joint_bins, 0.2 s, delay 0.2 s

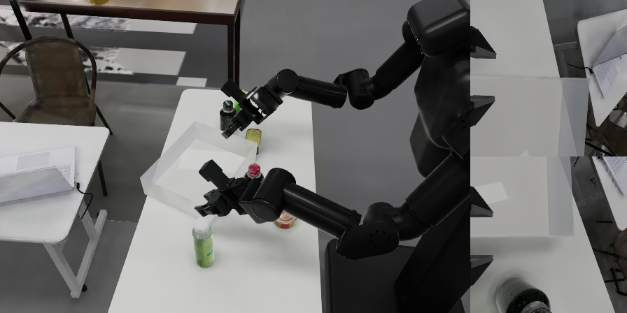R joints -28 -8 8 -81 -60 55 -58, 591 -221 101, 55 -18 -82, -39 -92 -5, 45. L joints -33 15 -25 -77 28 52 -1, 630 118 99, 67 -32 -67, -39 -92 6, 44. Camera 461 865 1050, 7 -71 -70, -99 -10 0

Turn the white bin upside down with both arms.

122 128 133 143 132 120 138 104 115 122 116 160 134 109 126 103
